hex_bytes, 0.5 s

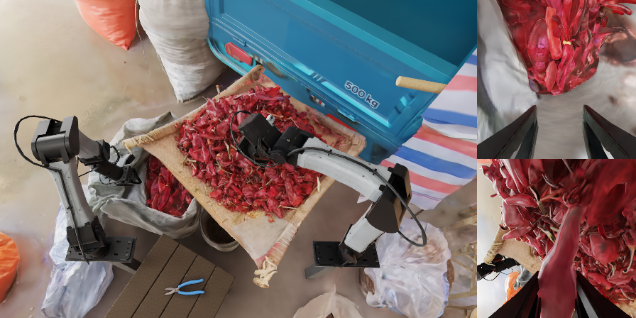R 38 739 458, -36 80 48, 77 55 -33, 33. L -413 1088 504, 47 88 1, 88 -47 -6, 47. Camera 1428, 2 87 50, 100 -3 0

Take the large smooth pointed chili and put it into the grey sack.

6657858689996D07D1B117B98625027947F17B282D
